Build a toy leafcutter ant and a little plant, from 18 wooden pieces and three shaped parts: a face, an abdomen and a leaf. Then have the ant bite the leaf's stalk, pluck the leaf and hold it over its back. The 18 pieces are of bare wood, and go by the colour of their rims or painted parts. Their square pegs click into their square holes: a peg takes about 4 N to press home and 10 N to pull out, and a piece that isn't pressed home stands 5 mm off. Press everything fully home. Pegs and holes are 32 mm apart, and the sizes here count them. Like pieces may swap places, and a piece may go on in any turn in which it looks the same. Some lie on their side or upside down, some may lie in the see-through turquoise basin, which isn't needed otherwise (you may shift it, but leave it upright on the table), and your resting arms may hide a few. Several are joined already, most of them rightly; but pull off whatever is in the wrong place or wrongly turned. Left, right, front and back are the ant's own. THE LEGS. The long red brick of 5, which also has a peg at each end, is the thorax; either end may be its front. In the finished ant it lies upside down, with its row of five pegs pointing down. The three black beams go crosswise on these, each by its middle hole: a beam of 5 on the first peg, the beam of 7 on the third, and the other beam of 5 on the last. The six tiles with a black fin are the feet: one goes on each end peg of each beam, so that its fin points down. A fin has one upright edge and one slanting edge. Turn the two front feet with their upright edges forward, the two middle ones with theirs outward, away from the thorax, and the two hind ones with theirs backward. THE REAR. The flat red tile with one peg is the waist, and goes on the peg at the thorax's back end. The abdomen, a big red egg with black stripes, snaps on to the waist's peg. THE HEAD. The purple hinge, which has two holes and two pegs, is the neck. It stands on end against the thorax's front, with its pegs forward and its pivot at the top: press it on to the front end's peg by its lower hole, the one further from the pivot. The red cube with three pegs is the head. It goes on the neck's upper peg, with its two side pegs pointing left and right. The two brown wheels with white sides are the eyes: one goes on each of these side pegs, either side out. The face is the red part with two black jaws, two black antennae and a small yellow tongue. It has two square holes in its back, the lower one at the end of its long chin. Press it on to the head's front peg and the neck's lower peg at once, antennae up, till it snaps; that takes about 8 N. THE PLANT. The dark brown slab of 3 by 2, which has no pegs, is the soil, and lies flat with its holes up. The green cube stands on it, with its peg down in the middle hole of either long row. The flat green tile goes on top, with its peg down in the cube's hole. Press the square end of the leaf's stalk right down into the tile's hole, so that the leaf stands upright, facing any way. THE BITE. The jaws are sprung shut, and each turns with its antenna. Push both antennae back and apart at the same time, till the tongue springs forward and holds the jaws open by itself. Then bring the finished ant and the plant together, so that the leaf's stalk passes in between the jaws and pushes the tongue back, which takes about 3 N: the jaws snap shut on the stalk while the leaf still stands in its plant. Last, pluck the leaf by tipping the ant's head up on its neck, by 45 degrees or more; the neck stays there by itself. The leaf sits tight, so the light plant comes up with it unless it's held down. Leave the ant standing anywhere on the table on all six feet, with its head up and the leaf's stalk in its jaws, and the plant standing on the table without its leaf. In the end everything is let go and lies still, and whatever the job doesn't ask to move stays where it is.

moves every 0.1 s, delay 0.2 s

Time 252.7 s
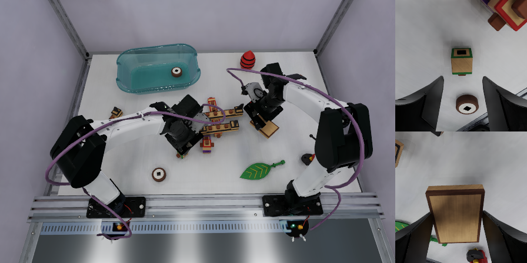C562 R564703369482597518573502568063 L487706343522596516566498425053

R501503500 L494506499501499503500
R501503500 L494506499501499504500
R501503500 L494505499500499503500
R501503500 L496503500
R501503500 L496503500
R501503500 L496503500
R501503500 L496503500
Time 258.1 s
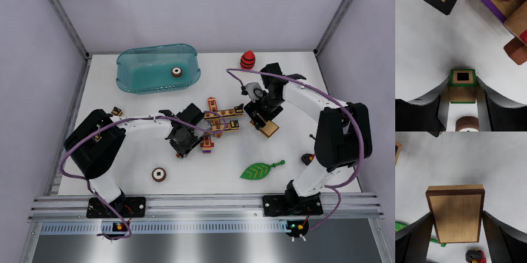C562 R564704369482597518573501568063 L488718344519597516566500425031

L511448509503497493490
L513447510500493491490
L511455508499493492490
L515459510498489488490
L516464512495486485490
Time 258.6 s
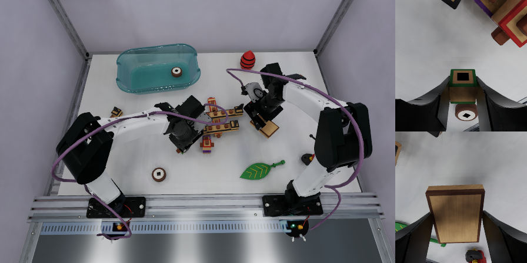C562 R564704369482597518573501568063 L490706346522596519569499427031

R501485499502497499490 L520466517493483483490
R503470498504494498490 L525465521493482480490
R503470499504494498490 L522472516495487484490
R504455500507493497490 L520478513494488486490
R504446500510491497490 L520479514494489486490
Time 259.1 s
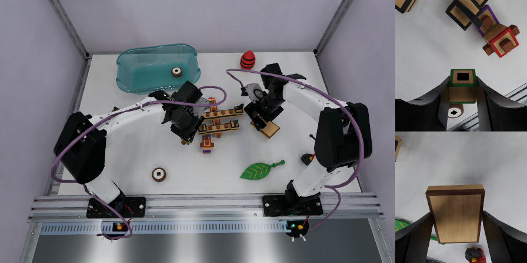C562 R565701368483597516571500571063 L495698351532593519581484443031

R505440497511490496490 L522476518495488485490
R505437494512490497490 L523469523494486482490
R506438491512490497490 L525463526494485480490
R506441489512491497490 L526460529493484478490
R506442488512491496490 L526460530493483477490
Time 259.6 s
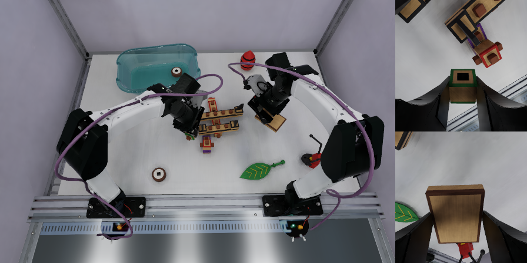C562 R566685368484596525564491576063 L499694355539590517585471457031

R507444484511490496490 L524465527493485478490
R509445480510490495490 L522470525494487479490
R511446476509490495490 L520472524495489480490
R508460481507492496490 L517475520498493484490
R509462478507492495490 L516478520497493484490
